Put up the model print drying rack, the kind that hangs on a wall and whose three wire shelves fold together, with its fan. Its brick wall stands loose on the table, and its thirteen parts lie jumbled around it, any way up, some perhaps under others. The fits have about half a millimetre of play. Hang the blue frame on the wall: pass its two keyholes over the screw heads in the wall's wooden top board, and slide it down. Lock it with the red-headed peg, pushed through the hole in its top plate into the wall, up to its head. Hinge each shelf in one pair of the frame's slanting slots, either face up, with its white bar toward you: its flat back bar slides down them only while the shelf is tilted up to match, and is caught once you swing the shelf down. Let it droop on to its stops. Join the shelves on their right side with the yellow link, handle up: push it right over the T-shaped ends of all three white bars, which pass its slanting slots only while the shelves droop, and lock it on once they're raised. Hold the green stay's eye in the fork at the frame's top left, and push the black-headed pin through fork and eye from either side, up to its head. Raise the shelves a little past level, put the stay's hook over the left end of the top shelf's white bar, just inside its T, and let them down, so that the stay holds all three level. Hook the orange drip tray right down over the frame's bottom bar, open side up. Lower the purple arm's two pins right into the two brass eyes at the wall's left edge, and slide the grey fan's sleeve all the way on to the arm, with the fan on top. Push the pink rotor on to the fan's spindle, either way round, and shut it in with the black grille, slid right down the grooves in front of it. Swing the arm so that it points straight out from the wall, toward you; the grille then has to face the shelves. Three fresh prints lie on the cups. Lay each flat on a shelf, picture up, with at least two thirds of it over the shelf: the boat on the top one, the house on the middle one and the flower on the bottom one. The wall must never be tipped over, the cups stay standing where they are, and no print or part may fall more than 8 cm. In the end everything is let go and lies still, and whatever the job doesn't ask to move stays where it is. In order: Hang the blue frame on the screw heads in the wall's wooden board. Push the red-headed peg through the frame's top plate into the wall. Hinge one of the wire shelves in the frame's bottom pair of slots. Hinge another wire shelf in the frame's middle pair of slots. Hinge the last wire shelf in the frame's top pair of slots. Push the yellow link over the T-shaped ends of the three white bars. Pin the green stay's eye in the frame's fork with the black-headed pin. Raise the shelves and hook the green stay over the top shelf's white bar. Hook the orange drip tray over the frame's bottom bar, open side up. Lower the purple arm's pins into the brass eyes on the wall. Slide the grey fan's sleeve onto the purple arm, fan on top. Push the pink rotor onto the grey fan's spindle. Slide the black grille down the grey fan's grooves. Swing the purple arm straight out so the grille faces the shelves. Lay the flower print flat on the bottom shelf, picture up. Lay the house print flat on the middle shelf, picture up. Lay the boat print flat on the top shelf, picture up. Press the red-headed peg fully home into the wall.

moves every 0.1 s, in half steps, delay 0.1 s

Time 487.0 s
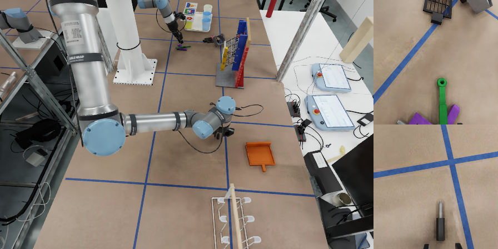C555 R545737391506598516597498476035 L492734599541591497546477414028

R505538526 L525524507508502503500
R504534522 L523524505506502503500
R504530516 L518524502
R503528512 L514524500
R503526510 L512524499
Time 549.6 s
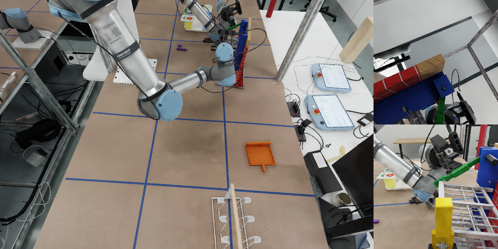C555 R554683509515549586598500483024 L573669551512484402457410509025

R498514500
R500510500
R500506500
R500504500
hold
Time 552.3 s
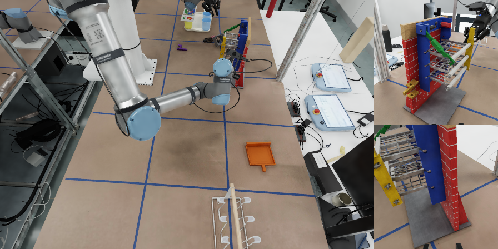C555 R561697464531569566583513446036 L549679593533549419407499462031

R553598273468570538500 L496502502
R550598271468570538500
R550600269466570538500
R550602269466570538500
R550600269466570538500
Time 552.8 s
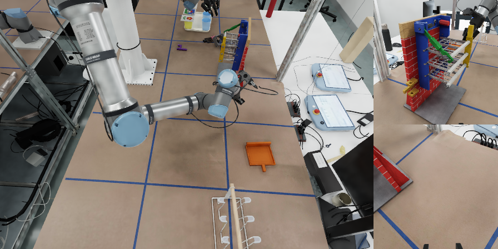C555 R569712431535585540556516419036 L549680594533550420407500462031

R548600271468570538500
R549598273468568538500
R545588294472562533500
R541578312473558531500
R533560351479546525500
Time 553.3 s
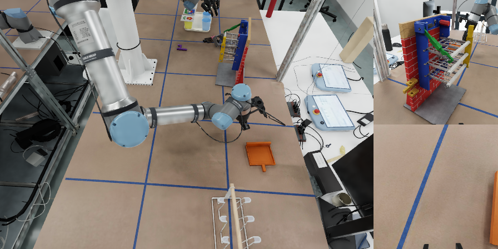C555 R577727397527595514522508403036 L549680594533550420407500462031

R525546386484536518500
R518528426489524511500
R511516454493514507500
R507506475496508504500
R507500487
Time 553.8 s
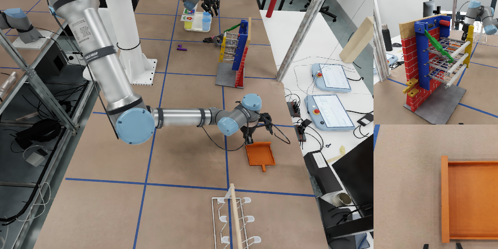C555 R580734381519598502504501400036 L549680594533550420407500462031

R505498493
R504496498
R504496500
hold
hold
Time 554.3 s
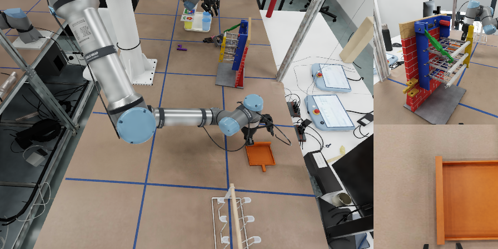C555 R580734380518598501503500400036 L549680594533550420407500462031

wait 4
R508506501
R516510500
R522514501
R524516501
R522518501
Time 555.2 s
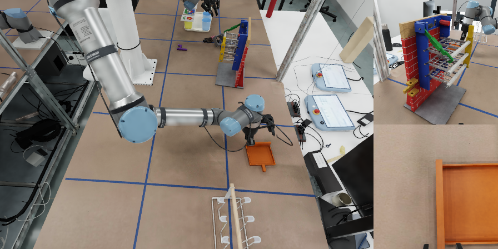C555 R582735380518598501503500400036 L549680594533550420407500462031

R520522502
R516526500
R512528501
R508530501
R506532503
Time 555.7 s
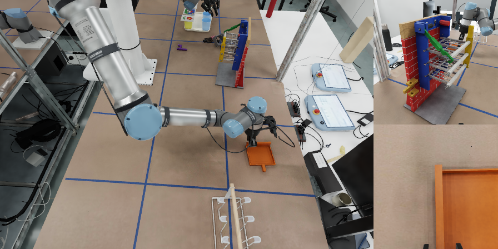C555 R585738380518598501503501400036 L549680594533550420407500462031

R504532504
R504532504
R502524504500498500463
R500518502500498500463
R500512502500498500463
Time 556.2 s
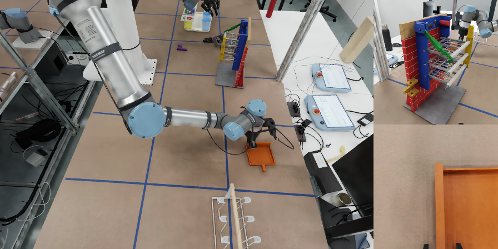C555 R586742380518598501503501400036 L549680594533550420407500462031

R500508502
R500506502500500500477
R498504502500500500488
R498504502500500500488
R496504502500500500488
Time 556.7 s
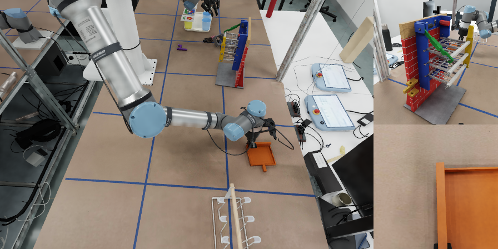C555 R586743380519598501503501400012 L549680594533550420407500462031

R496504500
R496504500
R496504500
R496504500
R496504500
R496504500
R496504500
R496502500
R496502500
R496502500
R496486500
R496470498
R496442498
R498418496
R500428496
R500446496
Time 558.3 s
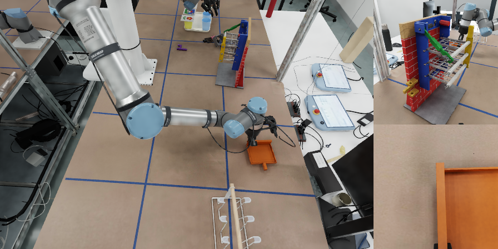C555 R586737381518598501504501400012 L549680594533550420407500462031

R500466496
R500482496
R500492496
hold
R500504498
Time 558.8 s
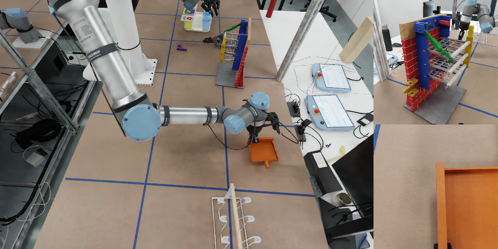C555 R586731380518598501503501400012 L549680594533550420407500462031

R500506500
R500506500
R500506500
R500506500
R500504502
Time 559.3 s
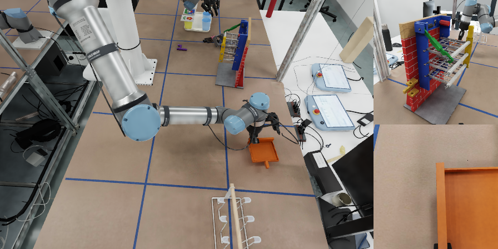C555 R586731380519598501503501400012 L549680594533550420407500462031

R500502504
R500500504
R500498504
R500498504
hold
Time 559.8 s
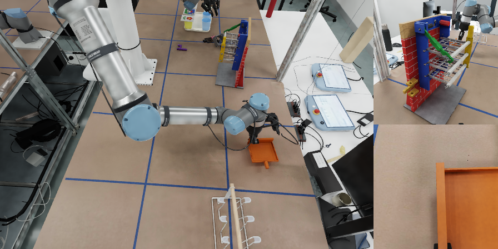C555 R586732380518598501503501400012 L549680594533550420407500462031

hold
R494494517501484492490 L484502484510504497500
R485494530504470485490 L470502467519506494500
R468490556507444473490 L443502438537514490500
R454488574508424463490 L422502416553520486500
R441484597509408455490 L399502395567530484500
R431480615508398451490 L384502382575538483500
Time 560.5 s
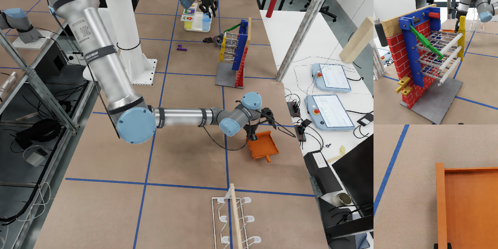C555 R583731386527596508523502403012 L543680587531559425406508467031

R420478628506392447490 L375502375581548485500
R413476639504390445490 L371500372583556486500
R406474648502388443490 L369498374581564489500
R401472654499388442490 L369498376582568493500
R398470661497392440490 L376498387574568498500
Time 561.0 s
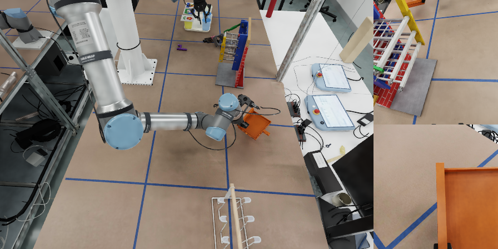C555 R572727406541586531571491430011 L526681568521583449403524498031

R396470665495394440490 L387496396566566500500
R394470667495400440490 L408496418553554502500
R393470669493404440490 L426494436541544503500
R393470669491410443490 L451496457527530503500
R393470669490414445490 L469496473516518502500
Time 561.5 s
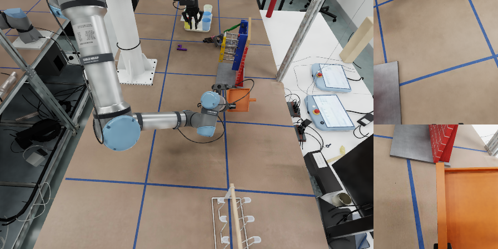C555 R557723432543574553590465476011 L511681553510596473408519534031

R392470667488420447490 L482498486508510501500
R392472667486424449490 L491500493504506502500
R392472667482428452490 L496500496
R392472667481432454490
R392474667477436456490
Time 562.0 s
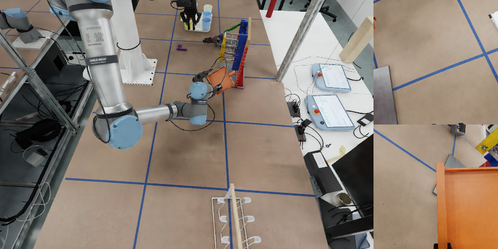C555 R541718458537566565579441516011 L508681551507597478410516541031

R392474667473438461490
R392474665470440463490
R394472667466442466490
R394472667460442470490
R394472665455444475490
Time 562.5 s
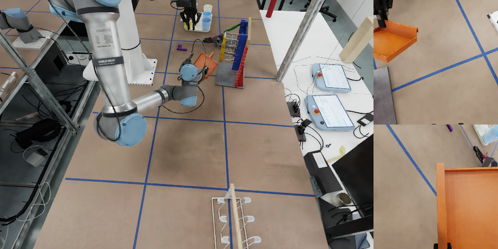C555 R525715483529569566555431547011 L508681551507597478410516541031

R401476652450448484490
R409478637449454490490
R427482605455464495490
R445486579462474498490
R463492548474484499490
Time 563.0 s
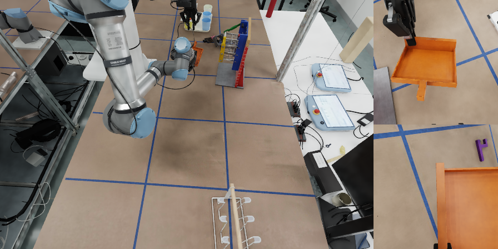C555 R511711506520582554534443574011 L508681551507597478410516541031

R479496527484490500490
R489498513492494499490
R494500505
hold
hold
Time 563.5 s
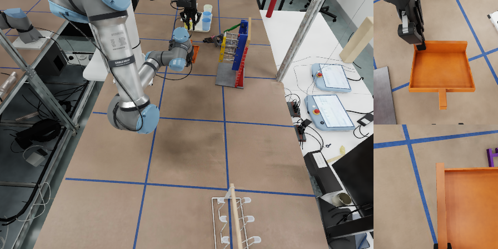C555 R508710510518586547529449581011 L508681551507597478410516541031

hold
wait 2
L499518488502500498500
L495536476
L494566462
L493588453502500496500
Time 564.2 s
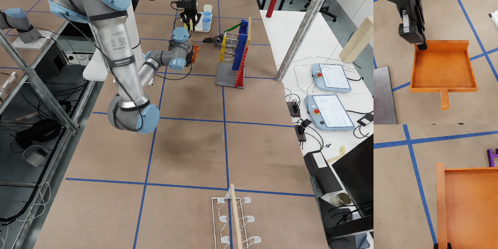C555 R508710510518586547529449581011 L508682550508597478410516541031

L495598454
L497602460
L499590470
L501578478
L500554486500500500470
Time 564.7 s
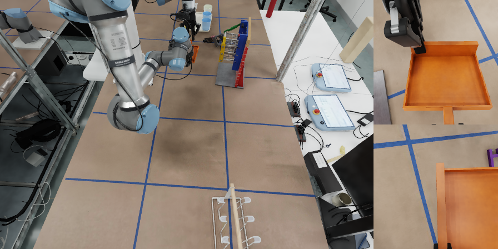C555 R508710510518586548529449581011 L508695544509597479411518541031

L499536492500500500470
L500520496500500500470
L498512498
L498506498500500500481
L498504498500500500487
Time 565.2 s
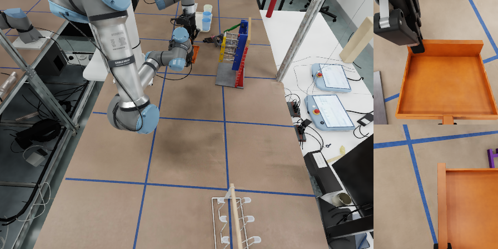C555 R508710510518586547529449581012 L508700542510597479411518541014

L498502498500500500487
L498500500500500502487
hold
hold
hold
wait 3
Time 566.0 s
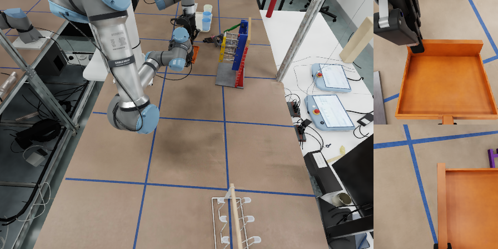C555 R508711510517586547529450581012 L508701542509597479411517541014

hold
R502498502500500500514
R502498502500500500512
R502498502500500500512
R500498502500500500512
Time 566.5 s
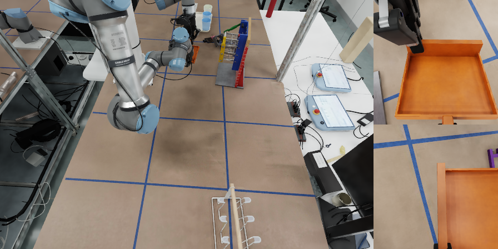C555 R508710510518586547529449581015 L508701543509597479411517541014

R500500500500500500506
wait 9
R492474487
R489448473
R494414444507520505500
R503386419515540510500
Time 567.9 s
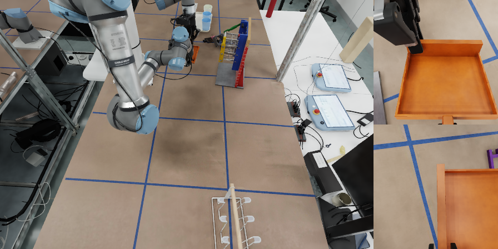C555 R507708509518586547529450581023 L508701542509597479411517541014

R522400409530574519508 L513510507500482496490
R539418405545602527508 L528522513497466494490
R552438408558620534508 L549540525493436491490
R560450407569630540508 L566554533489414489490
R560454407578630545500 L579562541483396488490
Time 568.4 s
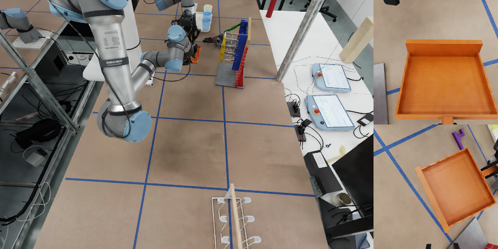C555 R511695496529581552562443554031 L511703544514597479406520529014

R557452403584628549500 L586566547478386486490
R551446400592624552500 L587566553472380485490
R546444396597620553500 L587564556468378484490
R539440397599610553500 L583560561462378484490
R533440398598602551500 L582556563456380483490
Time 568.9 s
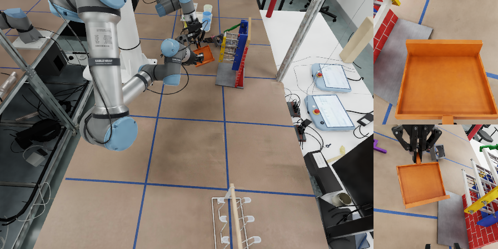C555 R519688482548565559587456478032 L523712551532593482408526470014

R524444413588582544500 L578550566450382482490
R518450426577566536500 L576546568445384480490
R512464448553544524500 L572540562441388481490
R508476467534528516500 L567536557437390479490
R506488481519514508500 L550528494446410482490
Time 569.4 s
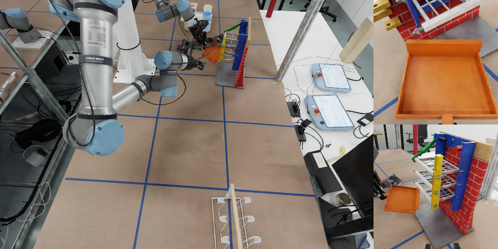C555 R522680470560551561574494433032 L535720560551584485446518418014

R503494492509508505500 L533520434454428485490
R502498496 L516512375469454489490
L503504335481472494490
L497492335490486497490
L496482345496494498490
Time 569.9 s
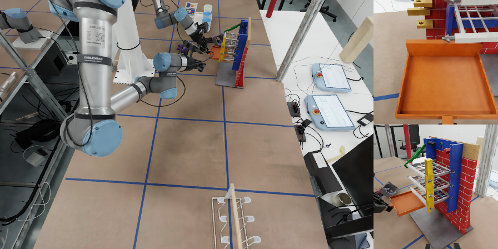C555 R523679468562550561570500429032 L539723550562577487479501402014

L500476379
L504474409
L505478437
L503482457
L503486473
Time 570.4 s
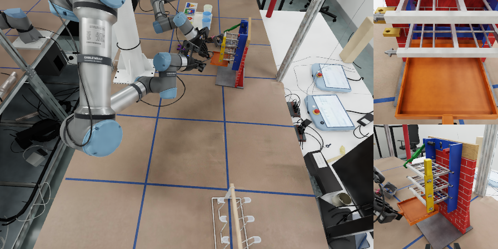C555 R523679468562550561570500429032 L539720533563577487481499402014

L502490484
L501494490
L501496494
L502498496
hold
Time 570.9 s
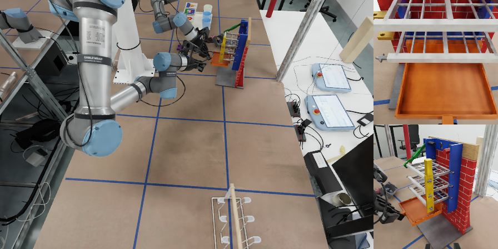C555 R523679468562550561570500429032 L540718530563577487481499402014

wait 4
L504498502502500500490
L508498503504500498490
L512498503
L518496500
L520496500
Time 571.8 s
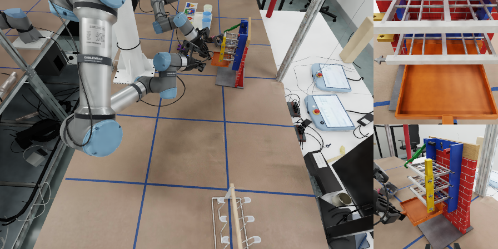C555 R523679468562550561570500429032 L540718530563577488480501402014

L522496498
L518496498
L512498499
L508498499
L504498500
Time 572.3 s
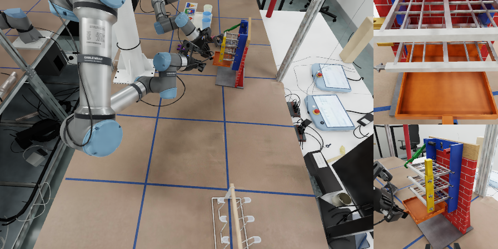C555 R523679468562550561570500429032 L543718530564576489481502402014

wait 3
L502500498
L504500498
L506500497
L506500499
L508500499
L508500499
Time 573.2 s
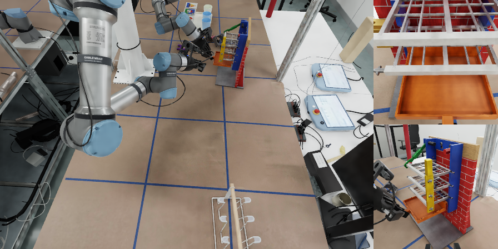C555 R523679468562550561570500429032 L544718529563576488481501402014

L506500499
L506500499
L506500499
L506500499
L508500499
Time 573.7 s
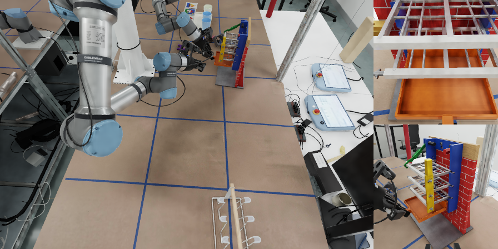C555 R523679468562550561570500429032 L545718529563576488481501402014

L508500499
L508500499
L506500499
L506500499
L506500497
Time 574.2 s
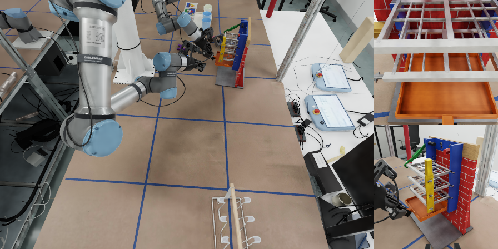C555 R523679468562550561570500429032 L546718529563576488481501402014

L506500497
L508500497
L508500499
L508500499
L506500499
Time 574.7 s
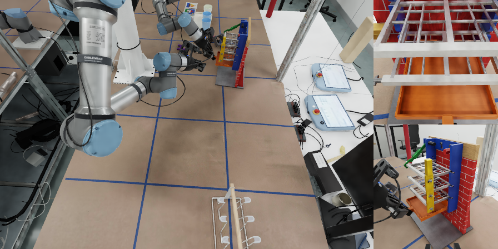C555 R523679468562550561570500429032 L547717529563576488481501402014

L506500499
L506500499
L506500499
L506500499
L508500499
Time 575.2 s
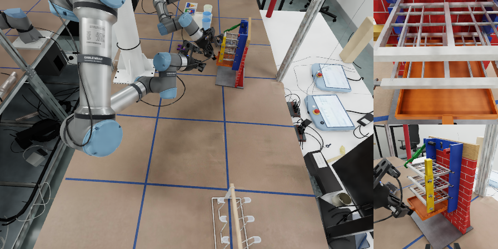C555 R523679468562550561570500429032 L548717528563576488481501402014

L508500499
L506500499
L506500499
L506500499
L506500497
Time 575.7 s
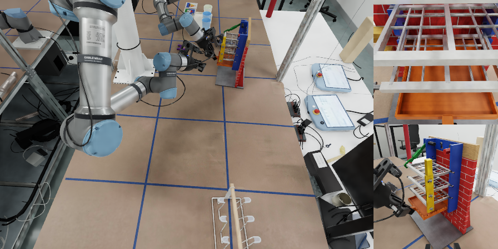C555 R523679468562550561570500429032 L549717528563576488481501402014

L508500497
L508500497
L508500499
L506500499
L506500499
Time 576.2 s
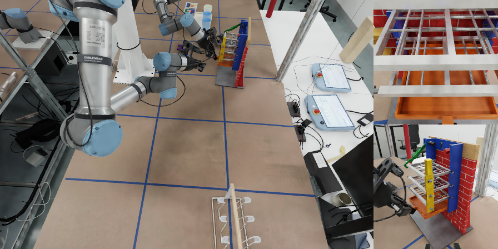C555 R523679468562550561570500429032 L550717528563576488481501402014

L506500499
L506502499
L508502499
L508500499
L508500499
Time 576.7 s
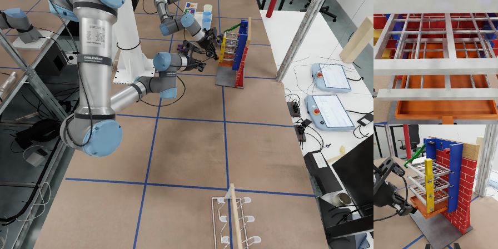C555 R523679468562550561570500429032 L551717528563576488481501402014

L506500499
L504502500
L502504500
L502506500
L500508500
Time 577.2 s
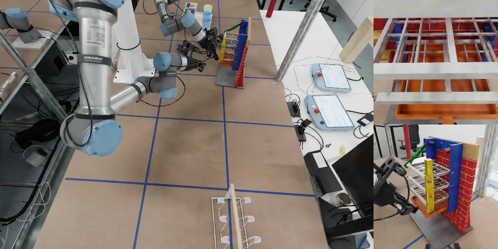C555 R523679468562550561570500429032 L552717528563576488481501402014

L500508500
L500508500
L500508500
L498508500
L498510500
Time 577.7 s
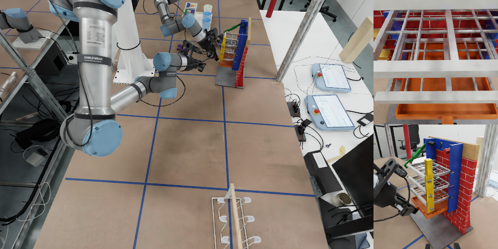C555 R523679468562550561570500429032 L552718528563576488481501402014

L498510500
L498510498
L498510498
L498510498
L498510498
